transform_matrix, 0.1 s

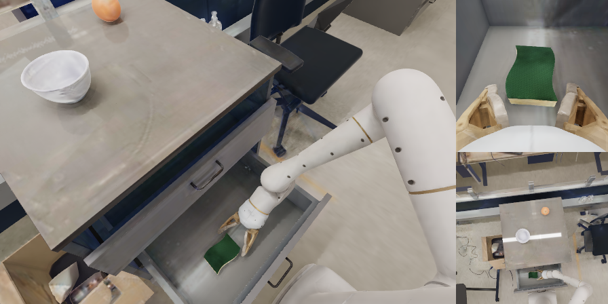R 366 31 -456, -2 82 -57, 100 2 0, 91. Camera 246 174 402, 38 -38 -84, -71 -70 0
matrix: -0.012 1.000 -0.015 0.366 0.574 0.019 0.818 0.031 0.819 0.001 -0.574 -0.456; gripper: 0.091

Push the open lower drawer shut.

matrix: -0.018 1.000 -0.011 0.363 0.582 0.019 0.813 0.024 0.813 0.009 -0.583 -0.446; gripper: 0.084
